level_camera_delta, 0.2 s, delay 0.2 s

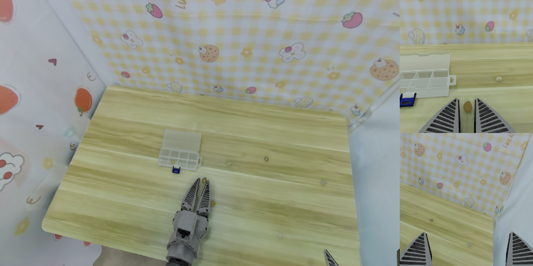R 297 504 -51, 6 33 94, 96 -28 4, 118. L -37 689 132, 23 41 88, 97 0 -25, 23. Camera 707, -6 91 42, 100 7 0

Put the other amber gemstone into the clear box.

L501504502500500500499
